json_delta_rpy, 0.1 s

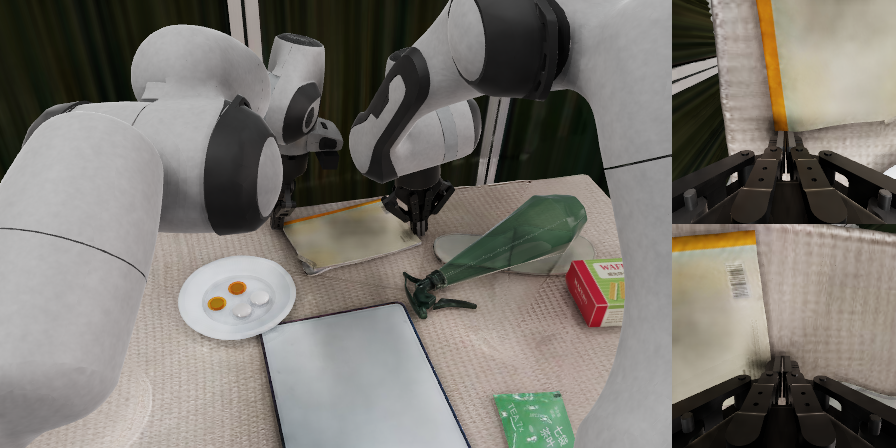R 648 -243 22, 3 -12 -99, 7 -99 12, 1. L 713 -2 23, -2 16 -99, -100 -6 1, 1. Camera -184 72 726, 77 -15 -62, -20 -98 0

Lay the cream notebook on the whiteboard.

{"right": {"position": {"x": -3.9, "y": 2.6, "z": -0.1}, "rotation": {"roll": -0.2, "pitch": 0.0, "yaw": -2.0}, "grip": 0.00}, "left": {"position": {"x": 2.9, "y": -0.7, "z": -0.2}, "rotation": {"roll": 0.1, "pitch": 0.2, "yaw": -1.9}, "grip": 0.00}}
